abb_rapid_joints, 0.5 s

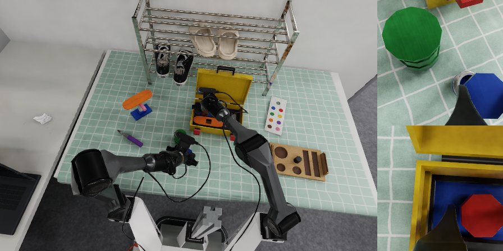R joints 36 143 -123 -18 54 43, 494 -1 27, 43 1 -90, 3 -100 0, 59. L joints -55 87 -36 55 19 -82, 236 65 58, 51 -24 -83, -40 -92 2, 41. Camera -117 40 910, 50 3 -87, 11 -99 3
T_ROB_R: MoveAbsJ [36.4,142.7,-122.9,-17.6,54.3,42.6], vmax, fine, tool0;
T_ROB_R: g_MoveTo 59.2;
T_ROB_L: MoveAbsJ [-55.4,86.7,-36.0,55.0,18.8,-82.1], vmax, fine, tool0;
T_ROB_L: g_MoveTo 41.4;

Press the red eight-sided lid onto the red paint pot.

T_ROB_R: MoveAbsJ [36.5,143.0,-122.5,-17.6,53.6,42.9], vmax, fine, tool0;
T_ROB_R: g_MoveTo 16.8;
T_ROB_L: MoveAbsJ [-55.6,89.7,-43.9,33.6,28.5,-66.5], vmax, fine, tool0;
T_ROB_L: g_MoveTo 0.0;
